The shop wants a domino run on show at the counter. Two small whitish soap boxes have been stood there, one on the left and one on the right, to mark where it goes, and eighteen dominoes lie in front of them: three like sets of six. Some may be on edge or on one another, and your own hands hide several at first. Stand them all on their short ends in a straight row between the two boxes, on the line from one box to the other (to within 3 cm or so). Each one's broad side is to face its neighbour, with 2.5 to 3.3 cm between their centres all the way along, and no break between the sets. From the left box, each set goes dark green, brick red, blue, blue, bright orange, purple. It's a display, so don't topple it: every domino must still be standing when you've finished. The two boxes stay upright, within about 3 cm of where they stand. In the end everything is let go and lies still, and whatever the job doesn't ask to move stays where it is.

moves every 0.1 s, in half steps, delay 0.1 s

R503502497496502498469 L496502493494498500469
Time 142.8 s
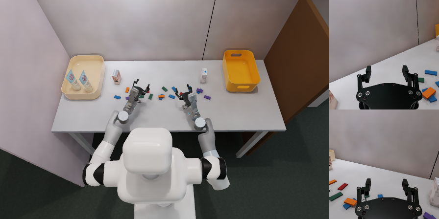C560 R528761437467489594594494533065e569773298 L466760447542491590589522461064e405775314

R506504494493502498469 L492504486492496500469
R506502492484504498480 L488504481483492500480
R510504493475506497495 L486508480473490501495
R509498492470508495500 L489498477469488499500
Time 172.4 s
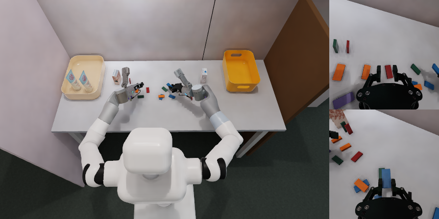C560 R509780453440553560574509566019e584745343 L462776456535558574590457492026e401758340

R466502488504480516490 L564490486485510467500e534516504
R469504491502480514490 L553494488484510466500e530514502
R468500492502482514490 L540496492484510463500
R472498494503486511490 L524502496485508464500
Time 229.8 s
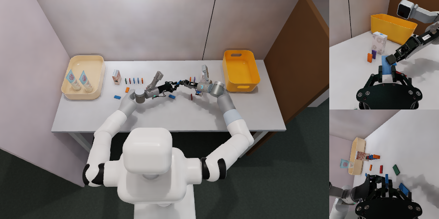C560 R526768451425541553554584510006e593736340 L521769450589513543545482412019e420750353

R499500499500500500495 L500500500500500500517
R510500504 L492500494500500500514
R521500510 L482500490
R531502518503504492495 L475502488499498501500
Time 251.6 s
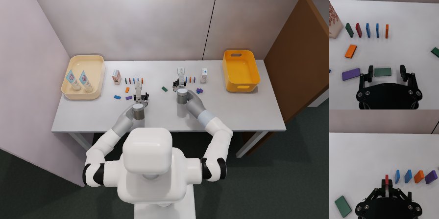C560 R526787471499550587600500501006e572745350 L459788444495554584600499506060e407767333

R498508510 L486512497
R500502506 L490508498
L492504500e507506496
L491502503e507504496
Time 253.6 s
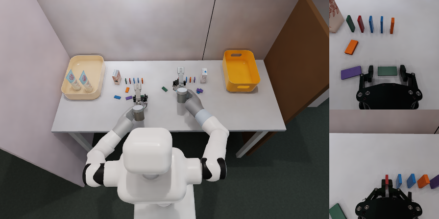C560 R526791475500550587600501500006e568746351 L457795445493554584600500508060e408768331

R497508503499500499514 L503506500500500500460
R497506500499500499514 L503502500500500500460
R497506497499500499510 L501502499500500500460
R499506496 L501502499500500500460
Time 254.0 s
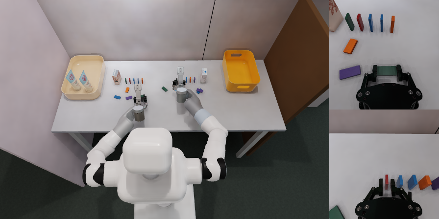C560 R526791476500550587600501499019e567746352 L457796445493554584600500508043e408768331

R498498486 L501492499500500500460
R499490476 L501482499500500500460
R497486465 L503474500504506502490
R498480458 L504470502506514503490
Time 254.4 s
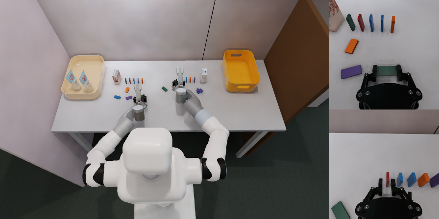C560 R525787471501550587600500499019e571747350 L458793445495553584600501505043e405767331

R487482457499496501500 L501476499510522507490
R481486460497492503500 L503474497517530509490
R475490460493490504508 L504478493518534510490
R475488463493488504508 L504480493518534510490
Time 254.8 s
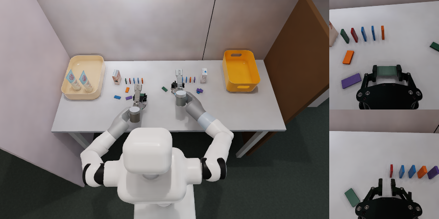C560 R521784464496552585600502504021e575747347 L459789444510545589599506486043e397764329

R474486464493486507505 L507482490515534510490
R475488463491484508500 L507482490517534512490
R474488464490480510500 L509480492518534510490
R474490464488476511500 L509486489517532509490
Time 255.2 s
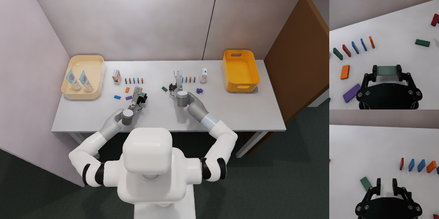C560 R515781456482556581598509516026e580746345 L462785443530535589591516463043e387758327

R475488465487474512500 L509486489518532510490
R477484467486472511500 L509488489517534512490
R477484467486470514500 L506488492517534512490
R475482468484470515500e517486498 L504488493517532512490
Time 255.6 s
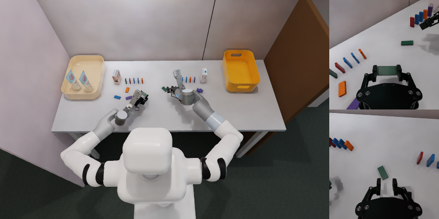C560 R507779447456562565590524538026e585742344 L467781440553526581575530441043e380752326

R479486470484470512500e510486502 L506490492515532510490
R477486470484470515500 L506488492515532510490
R478488471484470515500 L506488494517532512490
R477490470484468512500 L507488493518532510490
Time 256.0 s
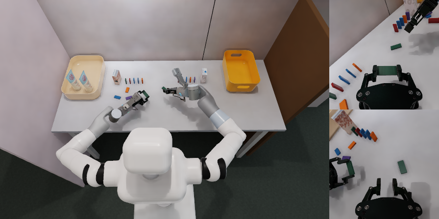C560 R500775440435561545574539554026e586738346 L470778437570521568556543429043e378749328

R474494470484468512500 L507490493517532509490e505496511
R471490472484470512500 L510490493515534510490
R474494475484472512500 L511486495517532509490
R478496480486472511500 L513484496520532509490
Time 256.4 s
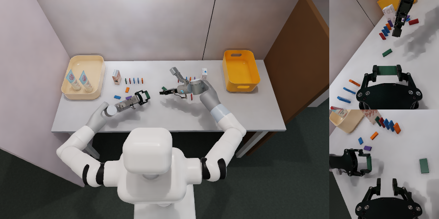C560 R494773435422558524558551563026e584734350 L472777435583519553536553424043e380747332

R483500483487476510500 L514488492517534509490
R482498487488478508500 L514488495517534509490
R483500488490482507500 L513488496518532510490
R482498490491484505500 L516488496518532510490
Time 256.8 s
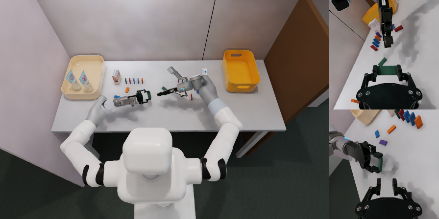C560 R491772431415553506543561567026e579729355 L475775432593520532512565425043e385745339

R480500488493486504500 L516486496517532509490
R480502491496490504500 L516486496515530507490
R486504494497494503500 L510490502510516504490
R490506496 L508492503506508503490
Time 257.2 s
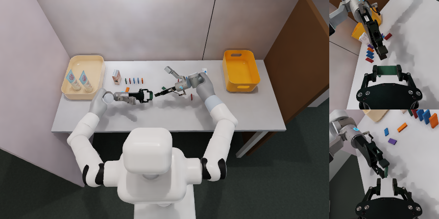C560 R487771429413550498535565568026e574727359 L479773431596522516495573431043e391743346

R487506495497496500500 L510494496504510504490
R485506495e484492510 L513492496506510503490
R490506498 L507492499503506500490
R493506498 L506496497
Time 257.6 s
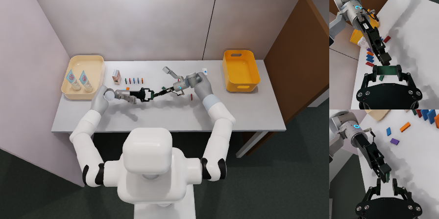C560 R485772429413549496534565568026e571727360 L480772430597523511490574434043e394742348

R490506501 L510494496
R489506500 L511494495
R493506498 L504496496
R499506499
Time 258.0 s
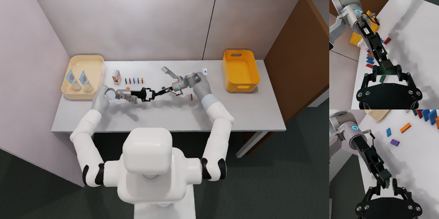C560 R483772430413549496534565568026e570727360 L482771429597523511490574434043e394742348

R500504497
R500504497
R500504497
R500504497
R500504497
R500504497
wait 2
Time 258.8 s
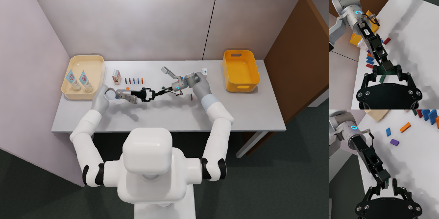C560 R483772429413550496534565568026e570727361 L482771429597523511489574434043e394742348

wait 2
R501500499500498500475
R501500499499498501475
R501500501500498500486
R501500501500500500495
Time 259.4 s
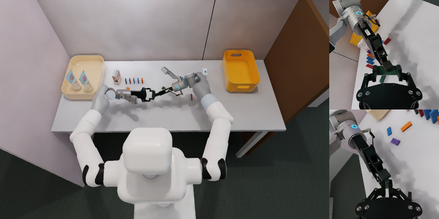C560 R483773429413549494533566567006e569726361 L482771429597523511489574434043e394742348

R501500501500500500495 L500500500501500501516
R501500501500500500495 L500500500501500501516
R507508510 L495492491500500500514
R511516517 L489484483
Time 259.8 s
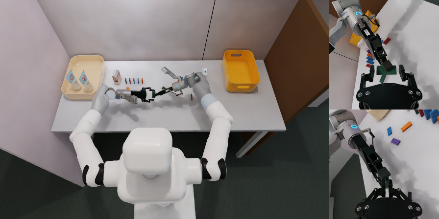C560 R484773430413549494532567567006e569726361 L481770428597524511489574434058e391741347

R523526530506508494495 L468482481497498500500
R532530539509516492495 L454482481496496501500
R540524542512524489495 L444498496493494504480
R544518543514530486495 L440510507489492505480
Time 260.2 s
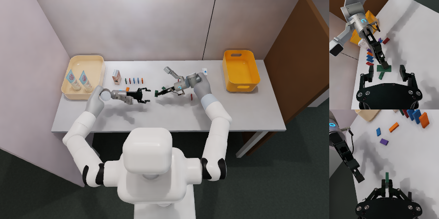C560 R489779438416555506544560567006e570728360 L473767425596525512489572431052e386740344

R546512539516532488495 L440518518484488507487
R547512538516532488495 L441524523483486508500
R547512538514532486495 L443528524480482508500
R546510539516532488495 L443528524476480509500
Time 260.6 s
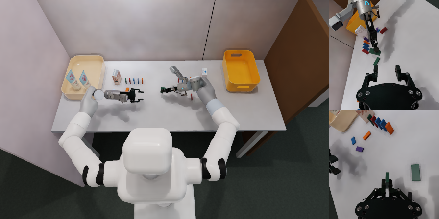C560 R500783448430562536568544558006e579733354 L460773430592534518494559420039e382738342

R544508541516532488495 L444528526473478512500
R546510539516532485495 L447528526471478511500
R543506539517530486495 L449528524471478511500
R541508541516530488495 L447532526471476513500
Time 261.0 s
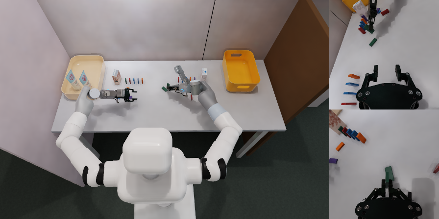C560 R510785457449563558585528545006e581738350 L449780435585546524504540409039e381735341

R535508536516532488495 L456524520471476513500
R522504526516532488495 L466518516470478512500
R510504516516530488495 L476512512471480511500
R507504516516530488495 L481510512473478509500
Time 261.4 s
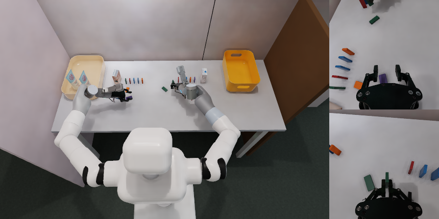C560 R516786464472559576596514525006e577743348 L441784438576560527518520404039e380733342

R505506517516532485495e458538496 L487510510476480509500
R505504517516532485495e450536500 L490510507479484509500
R498510516513526490495 L490510507481488507500
R501510518510520493495 L486510508484488507500
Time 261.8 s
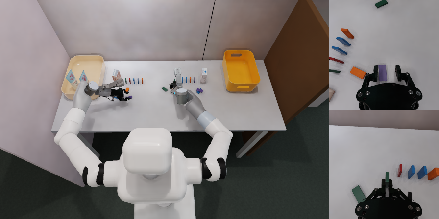C560 R518787467493553585600503506006e571748348 L438786439569567525528507404039e381731344

R501508510504510496495 L490506507491492505500
R497508508501504499495 L496504504494498503500
R503506511 L493508504494496503500
R501506513501502499495 L491510505494494503500
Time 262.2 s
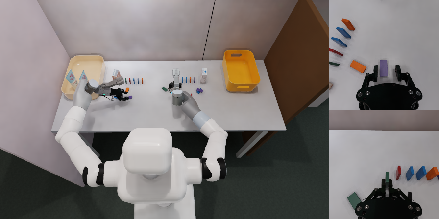C560 R518789469499551586600501501006e567749349 L436788440566571524532502405039e382730345

R501500510 L496506504e503486509
R500502508 L496506504e503486509
R500504511 L489508505499500501500
R501504513 L491508503
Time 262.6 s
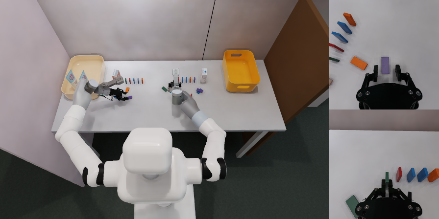C560 R518791472499551586600501500006e565749350 L434789441565572524534501406039e383728346

R500500508 L499504501
R501496504
hold
L504502502
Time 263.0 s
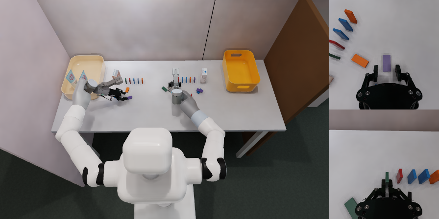C560 R518791472499551586600501500006e564748351 L433790441565572524534501406039e383728347

L504502502
hold
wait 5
R500506506 L503512500
R498514510 L506524500
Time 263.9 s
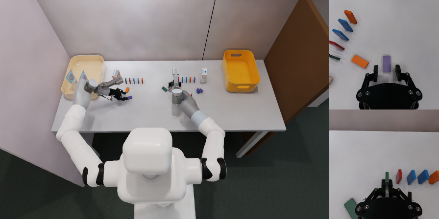C560 R519790473499550586600501500006e564748351 L434790441566572524533501406039e384729347

R498518510 L506530500
R497516508 L504530502
R498512507 L501520501
R497510506 L501512501
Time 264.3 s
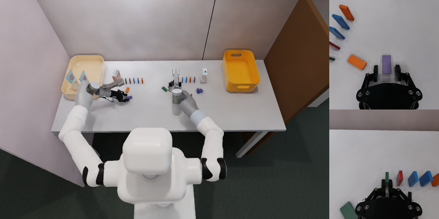C560 R519793475500550586600501500006e562748352 L435796441566572523533500406039e385731348

R497506503501500499514 L500506500499500501462
R497502500501500499514 L500504500499500501462
R497502500500500500510 L499500501500500500476
R497504500 L499500501501500501482
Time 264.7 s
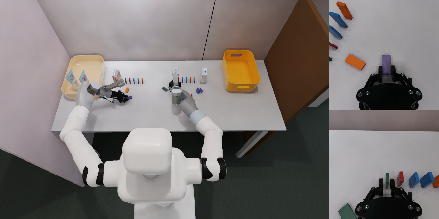C560 R519794475500550587600500500018e561748352 L435797441566572523533500406019e386731348

R497496489 L499486501501500501482
R498486477 L500474500500500500482
R497476459 L500454503
R497464445 L507442504e484470498
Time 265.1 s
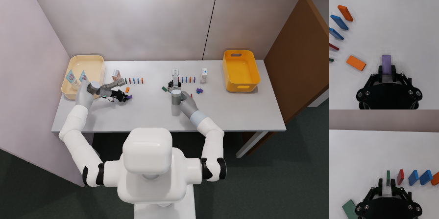C560 R518791471500550587600499500018e564749350 L436793441565572522533499406019e385729348

R479460446497498508508 L522446509503498494490
R466460453493496515508 L531460512503496494490
R474472470495496513505 L524476508
R469472477494494520500 L535480511502498493490
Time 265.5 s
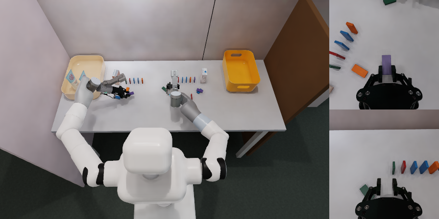C560 R512782461493552585600509503026e570751347 L441784443568569525535499406019e385727348

R458472471488490531500 L552482514502496487490
R447464473488488536500 L562488513503496483490
R447468476486490535500e490514490 L561492511502496482490
R444474479486490535500e485516493 L561494511502494479490
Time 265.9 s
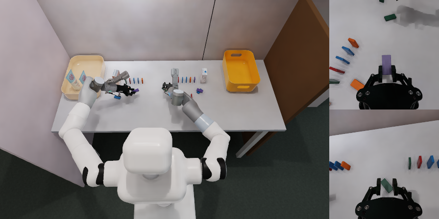C560 R503777456476556579595530508026e570752345 L452782446574562528538496407019e387730349

R435478479486488538500 L560494514503492477490
R449486485485488536500 L549498508502492476490
R463490491485488536500 L542496504502492476490
R477498497486490535500 L530498505502492479490
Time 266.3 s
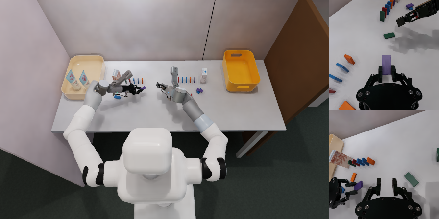C560 R490773452450553569580558513026e568754344 L462780448582546535543491410019e390735349

R480502497486490535500 L527496502502494482490
R480504497485490536500 L525496503502494484490
R479504498485490536500 L524494502502496484490
R479506498485490534500 L525492501502498487490
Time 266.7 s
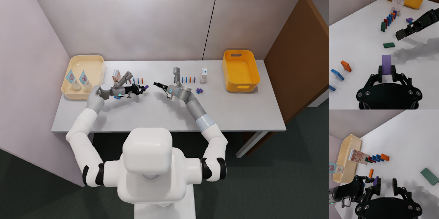C560 R485773451432543559561578512026e567755344 L468779449585536538545487412019e391739348

R480508500487490532500 L523494503500496492490
R490504501491494520500 L514494503
R493506501496498510500 L514494500
R487500501498498510500 L513492502
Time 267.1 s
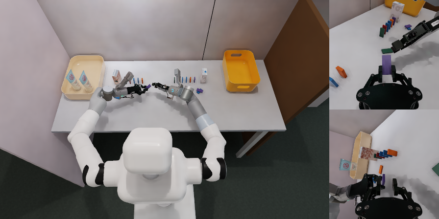C560 R483773451425537554550586511026e566755344 L470779450585534540546485413019e392741348

R484506501496498510500 L517490500500500497490
R492506500496498504500 L511490500
R490502501 L511492500
R487502501 L513492502
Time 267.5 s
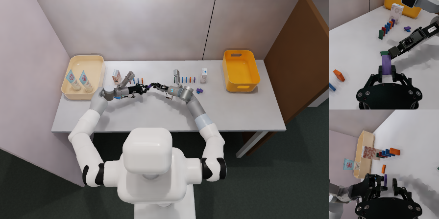C560 R480774452423536553547588509026e564755345 L472778450586533540546485413019e393741348

R486506500 L516490502
R490506498 L508492503
R496502498 L503494500
L500496500
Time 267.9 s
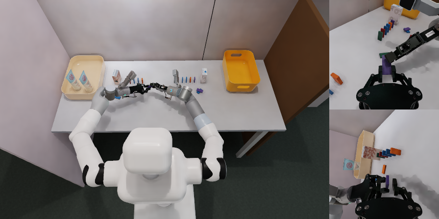C560 R479775452423536553547588509026e563755345 L474777450586533539546485412019e393741348

L499496501
L497496503
L499496501
L497496503
L497496503
L497496503
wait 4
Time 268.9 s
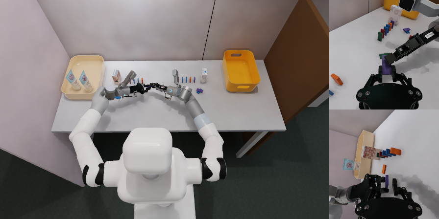C560 R479775452423536553547588509026e563755345 L474776450586532540546485412019e393741349

hold
R500500500500500500475
R499500501499500501475
R499500501499500501486
R500500500500500500495
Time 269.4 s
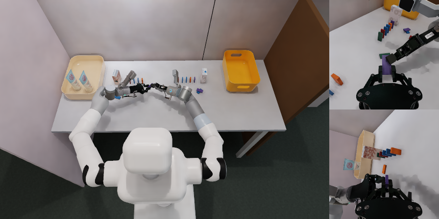C560 R479775452423536552546588509006e563755345 L474776450586532540546485413019e393741349

R500500500500500500495 L500500500503500500517
R500500500500500500495 L500500500501500501517
R513500507 L487502493500500500514
R524500513 L478502485
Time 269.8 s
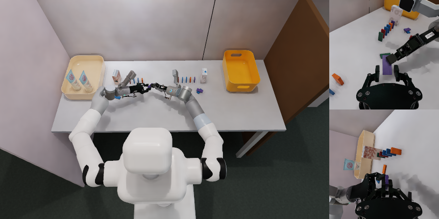C560 R479775452422535552546588509006e564755345 L473776450586532540546486412034e392741348

R543502522506504486495 L459506486499496501500
R556504527510508476495 L449508488497494503500
R557504525513512471495 L442512497497488506500
R555508522514512465495 L440516504497484506500
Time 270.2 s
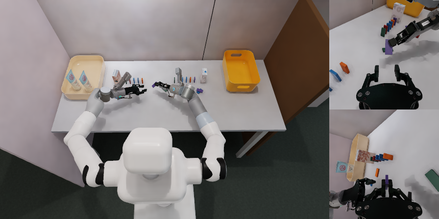C560 R489777457431543558559580511006e566753346 L463778448583535544551486415035e386740343

R552510520515510464495 L445516506496480507500
R553510521515512464495 L445520509493476510500
R552514522514512465495 L450518509493472513500
R548514521514510465495 L449518510493468513500
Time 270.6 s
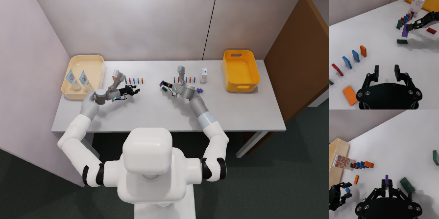C560 R499780461449553568579560512006e569752346 L450781451570543557568487427035e381740338

R539510518515512464495 L459516506493466513500
R528506515515512464495 L466516505491466514500
R517506512514510465495 L482510501491468511500
R514504512515510466495 L484508501493466513500
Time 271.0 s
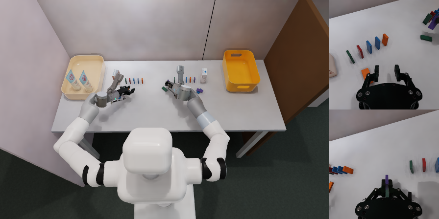C560 R507783464472557577593535508006e569751347 L441784454548552571586490449035e378741335

R511504512515510466495 L486510500493468513500
R511508512514510465495 L493508498493472510500
R508508514512510466495 L493510501494476508500e524528505
R508510517511510471495e464504509 L493510501494480508500e525528506
